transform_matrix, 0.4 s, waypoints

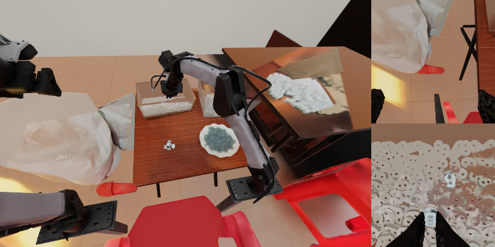R 495 -27 80, 30 18 -94, 10 -98 -16, 13. L 273 348 306, 44 -2 -90, -3 -100 1, 94. Camera -104 28 577, 62 -17 -77, -19 -98 7
right matrix: 0.948 0.097 0.303 0.495 0.042 -0.982 0.183 -0.027 0.316 -0.161 -0.935 0.080; gripper: 0.013
left matrix: 0.898 -0.031 0.438 0.273 -0.024 -0.999 -0.022 0.348 0.438 0.010 -0.899 0.306; gripper: 0.094

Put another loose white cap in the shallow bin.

right matrix: 0.923 0.120 0.365 0.519 0.044 -0.977 0.211 -0.021 0.381 -0.178 -0.907 0.058; gripper: 0.010
left matrix: 0.898 -0.031 0.438 0.273 -0.024 -0.999 -0.023 0.347 0.439 0.010 -0.899 0.306
